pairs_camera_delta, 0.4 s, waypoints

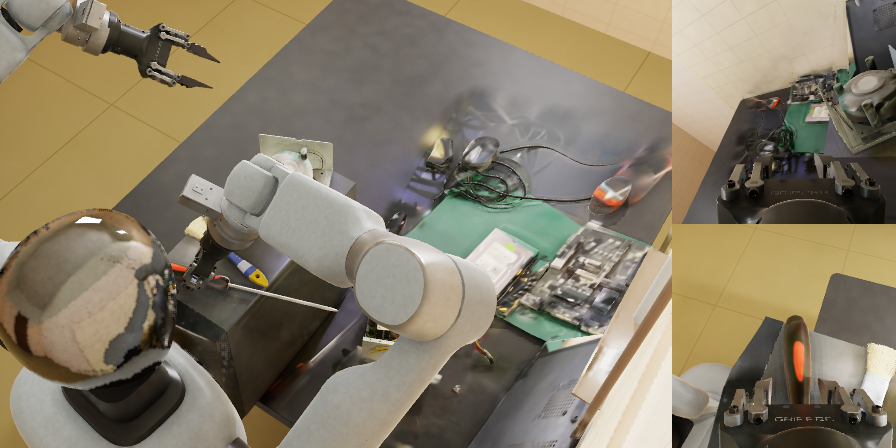R -238 85 1307, -46 42 78, 27 -77 58, 48. L -215 -259 1372, 84 27 47, -26 96 -8, 45. Camera 1473, 0 -59 -81

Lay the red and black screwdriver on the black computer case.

R: position x=+9 y=-43 z=-58 rotation rx=+0.5 ry=+0.2 rz=+0.2 grip=+1 | L: position x=+0 y=+0 z=+0 grip=+1
